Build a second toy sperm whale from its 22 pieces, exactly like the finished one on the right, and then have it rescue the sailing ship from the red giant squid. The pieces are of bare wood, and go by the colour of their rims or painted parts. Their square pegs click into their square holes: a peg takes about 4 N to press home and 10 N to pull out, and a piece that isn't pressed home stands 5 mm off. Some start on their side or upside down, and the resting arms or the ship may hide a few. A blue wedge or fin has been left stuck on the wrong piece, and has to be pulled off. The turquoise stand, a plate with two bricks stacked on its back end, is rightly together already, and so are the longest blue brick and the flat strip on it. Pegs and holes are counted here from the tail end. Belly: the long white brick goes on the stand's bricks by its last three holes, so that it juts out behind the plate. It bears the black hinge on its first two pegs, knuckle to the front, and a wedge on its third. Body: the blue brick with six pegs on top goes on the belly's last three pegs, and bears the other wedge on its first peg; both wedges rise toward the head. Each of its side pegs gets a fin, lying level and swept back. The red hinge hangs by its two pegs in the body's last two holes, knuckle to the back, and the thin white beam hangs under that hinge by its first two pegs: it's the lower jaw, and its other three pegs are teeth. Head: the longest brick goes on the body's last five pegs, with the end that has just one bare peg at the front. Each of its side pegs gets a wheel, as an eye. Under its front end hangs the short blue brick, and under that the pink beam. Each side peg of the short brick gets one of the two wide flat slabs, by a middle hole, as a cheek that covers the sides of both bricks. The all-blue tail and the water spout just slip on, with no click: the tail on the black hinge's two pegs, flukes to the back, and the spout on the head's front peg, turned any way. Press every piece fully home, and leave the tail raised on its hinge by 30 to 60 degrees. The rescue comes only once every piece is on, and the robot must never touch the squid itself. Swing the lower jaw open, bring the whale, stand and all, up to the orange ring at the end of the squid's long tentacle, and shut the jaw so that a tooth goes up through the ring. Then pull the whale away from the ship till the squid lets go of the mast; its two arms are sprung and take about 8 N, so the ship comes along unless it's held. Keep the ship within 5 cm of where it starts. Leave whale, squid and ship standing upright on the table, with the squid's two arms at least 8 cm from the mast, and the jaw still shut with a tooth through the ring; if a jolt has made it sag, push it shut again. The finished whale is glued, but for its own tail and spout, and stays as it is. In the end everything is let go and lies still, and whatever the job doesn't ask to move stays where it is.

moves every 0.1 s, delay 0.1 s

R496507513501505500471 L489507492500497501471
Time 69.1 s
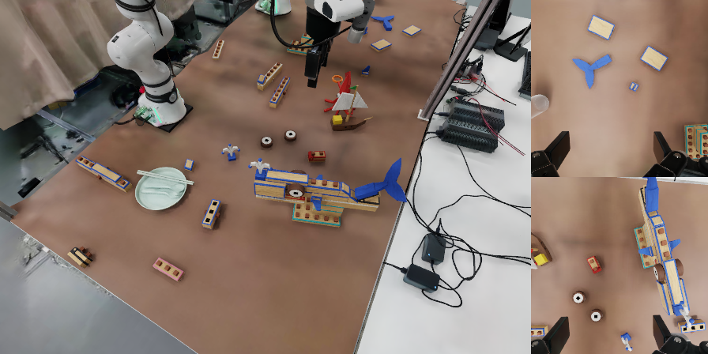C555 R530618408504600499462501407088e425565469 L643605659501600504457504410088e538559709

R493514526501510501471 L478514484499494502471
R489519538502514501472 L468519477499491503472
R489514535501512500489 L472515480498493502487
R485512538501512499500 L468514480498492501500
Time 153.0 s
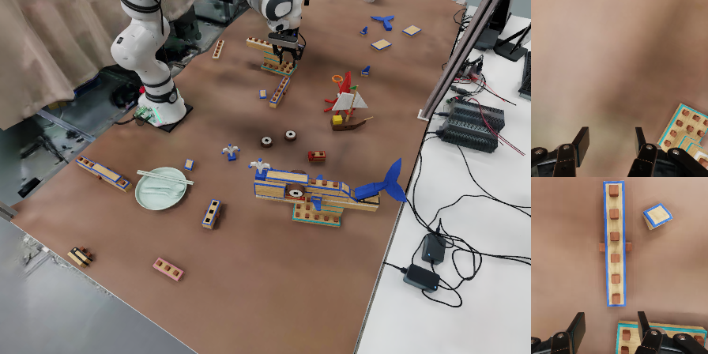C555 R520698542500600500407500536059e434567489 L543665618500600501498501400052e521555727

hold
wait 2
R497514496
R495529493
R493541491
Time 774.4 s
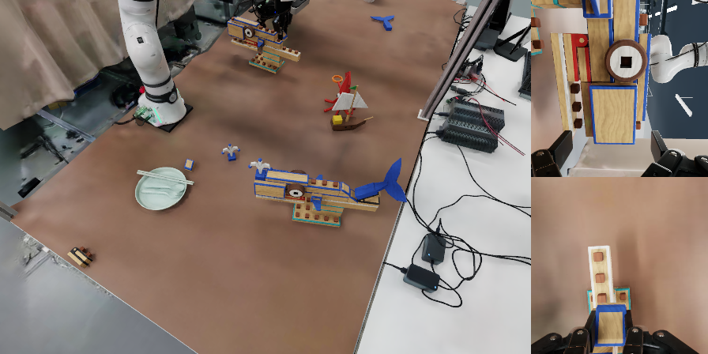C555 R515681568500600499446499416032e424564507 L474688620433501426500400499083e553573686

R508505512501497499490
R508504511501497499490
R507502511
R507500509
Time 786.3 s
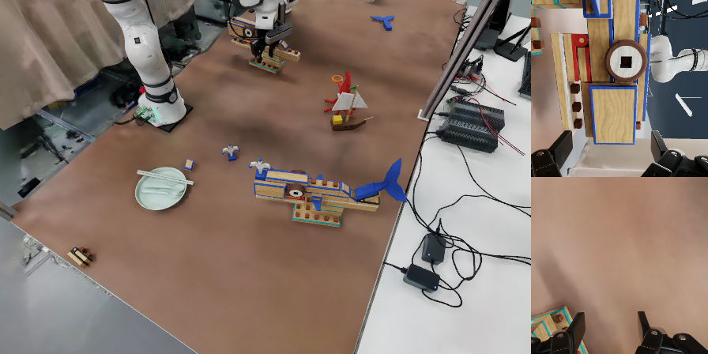C555 R492686529496600506420500439060e400555493 L474688620433501426500400499083e553573686

R483492463502510498500
R486492461502511498500
R488493454502513499500
R491493463501510498500
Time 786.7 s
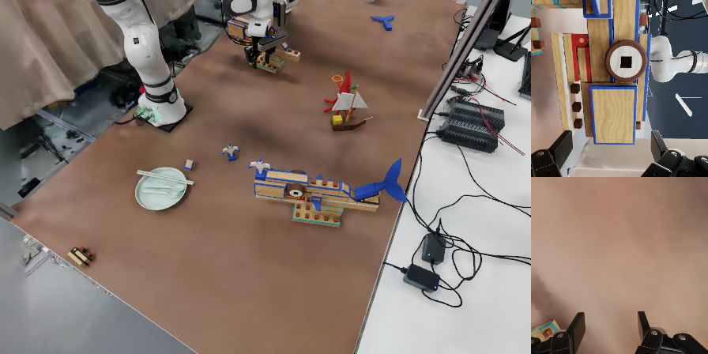C555 R490686519497600507415501447060e394554490 L474688620433501426500400499083e553573686

R493493462501510498500
R495493461501510498500
R497493454502512499500
R498493463501509499500
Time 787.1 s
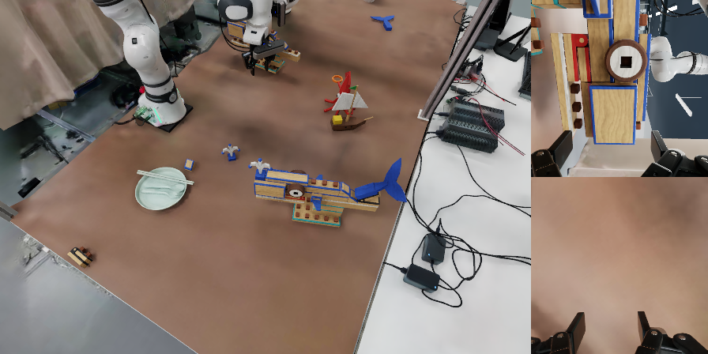C555 R489686508497600509410501457060e392554488 L474688620433501426500400499083e553573686

R497493461501509499500
R496493460501508499500
R495493454501509499500
R495493463501506499500
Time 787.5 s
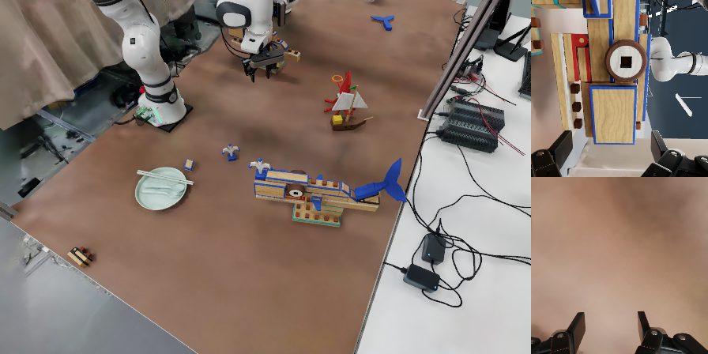C555 R490686497498599511406502467060e391554487 L474688620433501426500400499083e553573686

R493492461501506499500
R492492460500506499500
R491492454500507499500
R491492463500505499500
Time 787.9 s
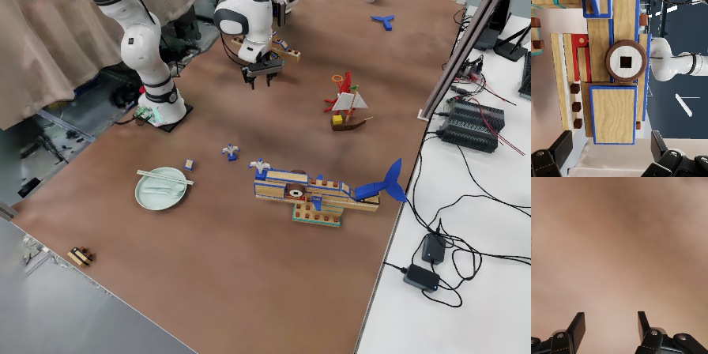C555 R490686485499599512403502475060e391554486 L474688620433501426500400499083e553573686

R489492461500505500500
R487492459500505500500
R485492454500506500500
R486491462499504500500
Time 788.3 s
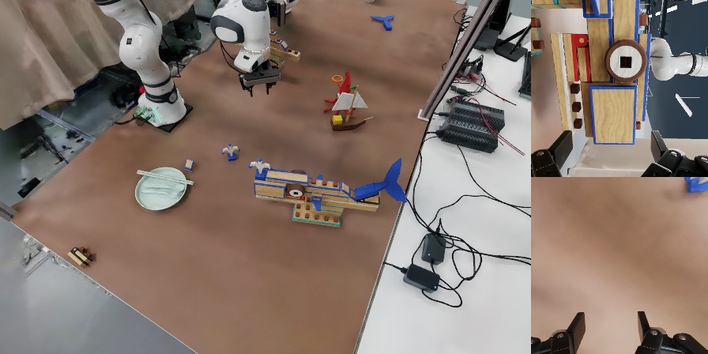C555 R489686474501599514402503483060e390554484 L474688620433501426500400499083e553573686

R484491461499504500500
R482491460499504501500
R480491455499504501500
R482490463
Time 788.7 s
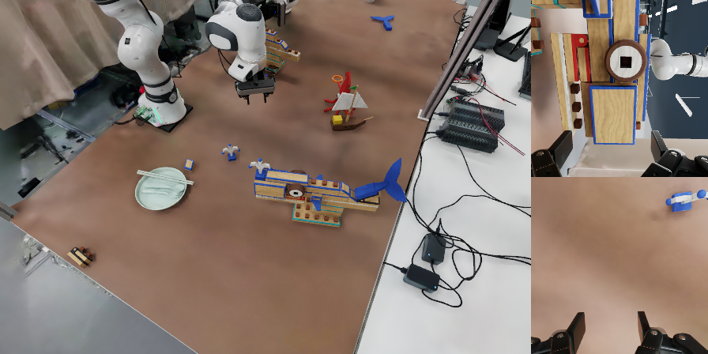C555 R485686462502599515401503490060e389555483 L474688620433501426500400499083e553573686

R481490463499503500500
R479489462499504500500
R475489457500505501500
R479489465500503501500
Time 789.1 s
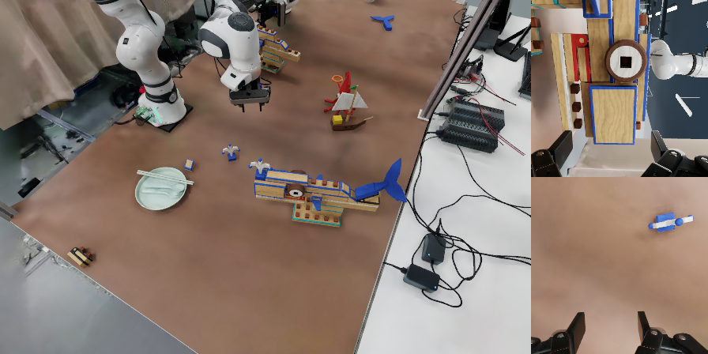C555 R481687453502599515400503496060e388555482 L474688620433501426500400499083e553573686

R476489465499503501500
R474489464499504501500
R469489461499505501500
R474489469499503501500
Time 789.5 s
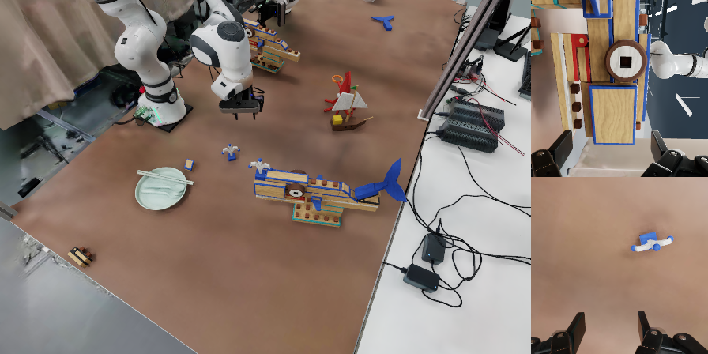C555 R475687443503599516400502502060e386555481 L474688620433501426500400499083e553573686

R471489470500503500500
R468489470500503500500
R462490467500504501500
R468490474499503501500
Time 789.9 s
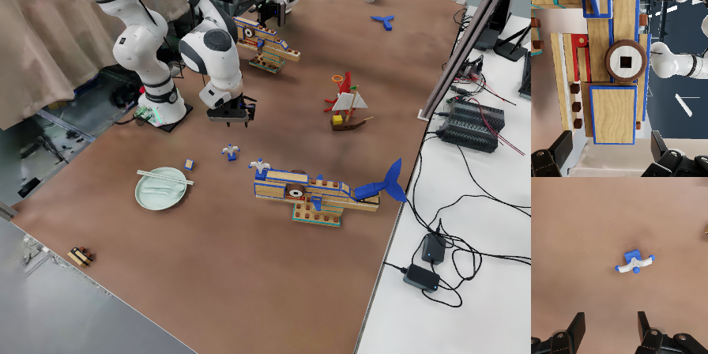C555 R468687434503599517400502508060e384555481 L474688620433501426500400499083e553573686

R466493476499504501500
R463496478499504500500
R457499477500505500500
R464499483500503500500
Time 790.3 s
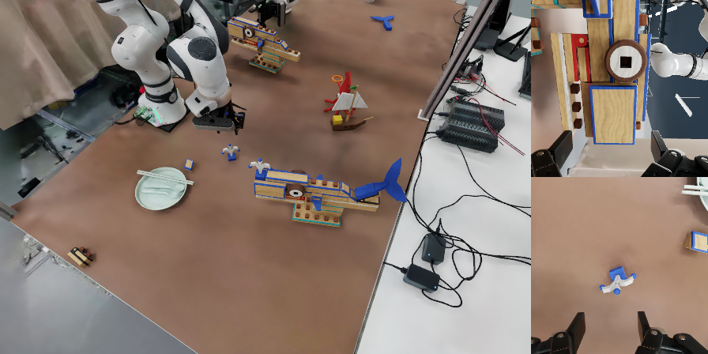C555 R458688425504598517401501516060e382555480 L474688620433501426500400499083e553573686

R462502486500504500500
R461506489499504500500
R456510488499505500500
R465506491499503499500
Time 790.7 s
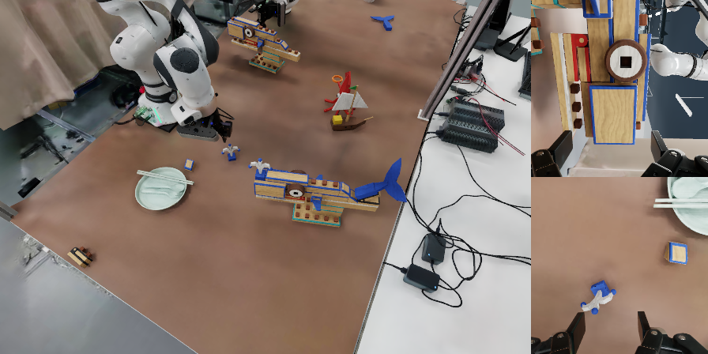C555 R449691422504598519402500521060e380555480 L474688620433501426500400499083e553573686

R465509493498503499500
R465512494498504499500
R462516495498504499500
R467513496498503499500
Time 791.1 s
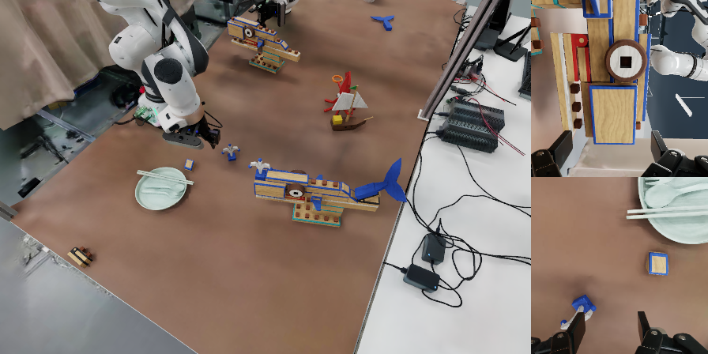C555 R440696420505598519404500527060e379556480 L474688620433501426500400499083e553573686

R470512496498502499500
R474510496498502500500
R477509496
R478508495498501501500
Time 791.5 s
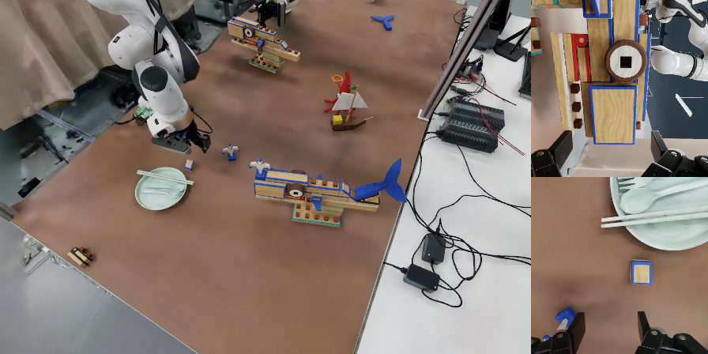C555 R433700419507598519405500532060e378556480 L474688620433501426500400499083e553573686

R480508495
R482507494498500501500
R483507494
R483507494499500502500
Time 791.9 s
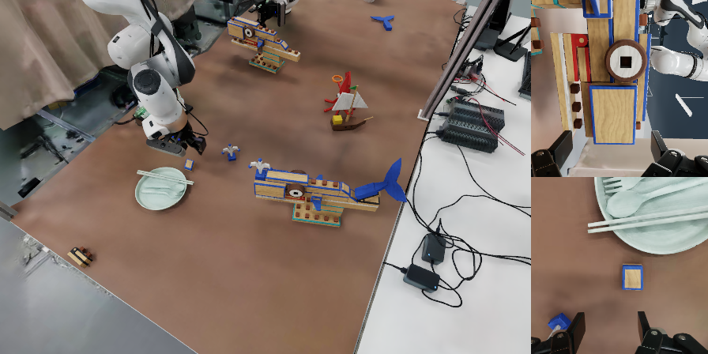C555 R429702419508598519406501534060e377556480 L474688620433501426500400499083e553573686

R483507494
R483507494
R486506494
R488505495
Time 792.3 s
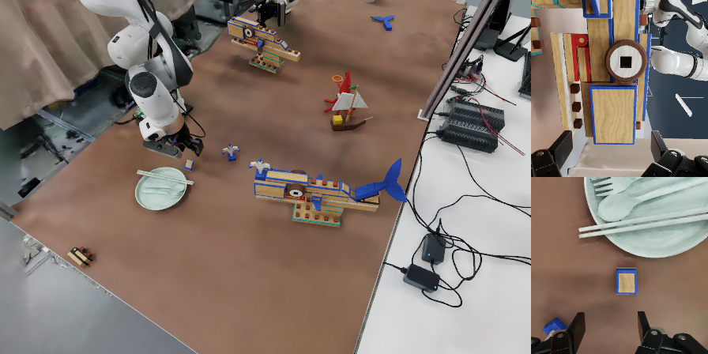C555 R427703419508598520406501535060e378556480 L474688620433501426500400499083e553573686

R490503495
R492502496
R492502495
R492502495
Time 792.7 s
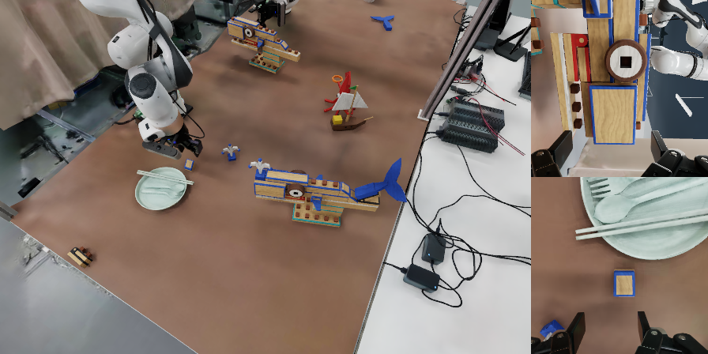C555 R427703419508598519406500535060e378556479 L474688620433501426500400499083e553573686

R492502496
R495501498
R498500499
hold
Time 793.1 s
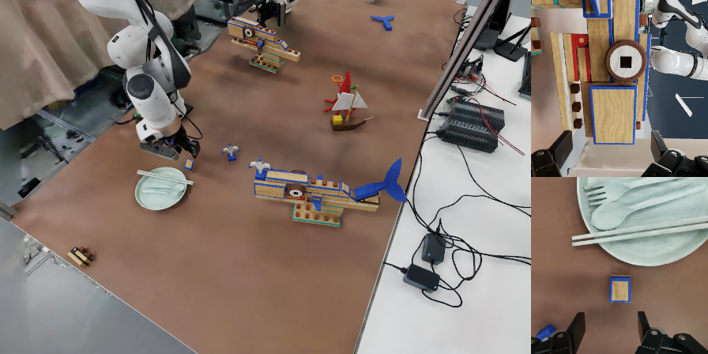C555 R425704418506598518406500534060e378556479 L474688620433501426500400499083e553573686

hold
hold
hold
hold
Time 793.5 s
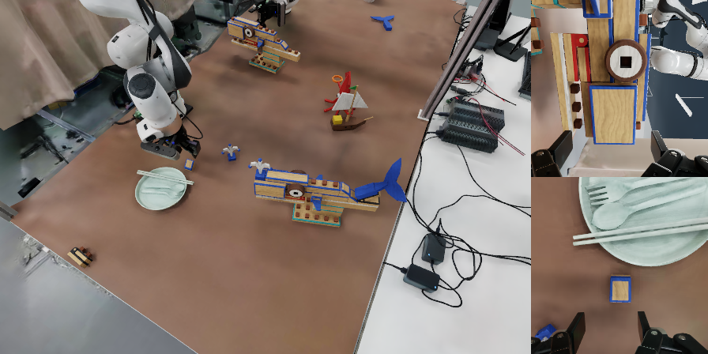C555 R425704418506598518406500533060e379556479 L474688620433501426500400499083e553573686

hold
R498506499500502500500
R496512499
R494517499500503500500
R493520499500504500500
R494521499501504499500
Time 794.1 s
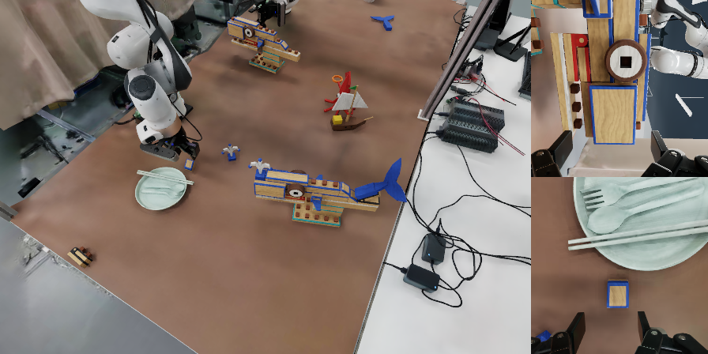C555 R423707417505598517406499535060e382556478 L474688620433501426500400499083e553573686

R495521499501503499500
R499519500
R502518501
R504516502
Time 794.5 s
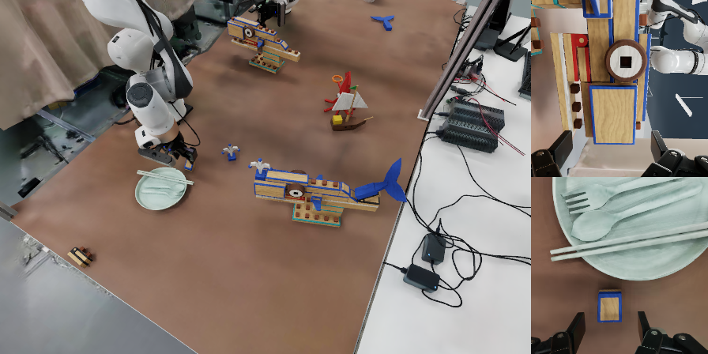C555 R421713417506598517407499537060e389556473 L474688620433501426500400499083e553573686

R505516502
R505514502
R504514501
R504512500
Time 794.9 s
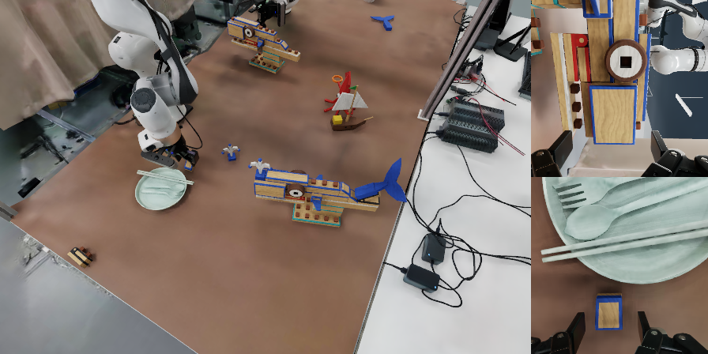C555 R421717418506598517407499537060e394557471 L474688620433501426500400499083e553573686

R504511500
R504508499
R505508498
R507508498
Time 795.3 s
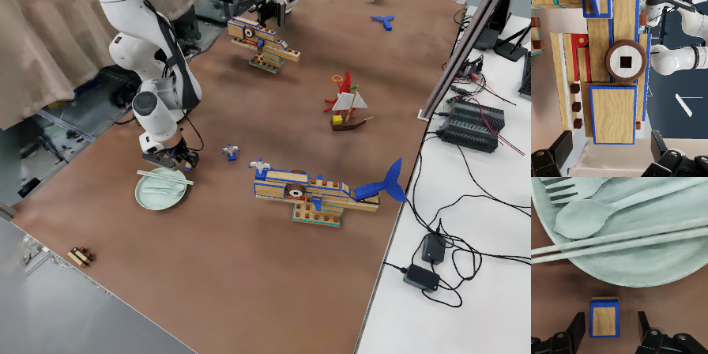C555 R420720419506598518407499537060e400558469 L474688620433501426500400499083e553573686

R507506497
R507505496
R507504495
R508502495
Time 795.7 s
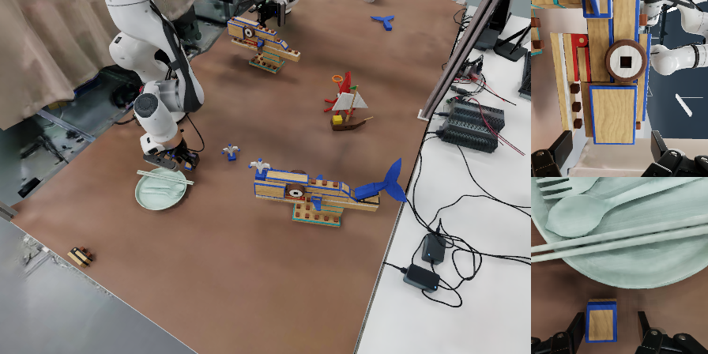C555 R420722420506598518407499537060e403558468 L474688620433501426500400499083e553573686

R508501495
R508500495
R508499495
R508499495
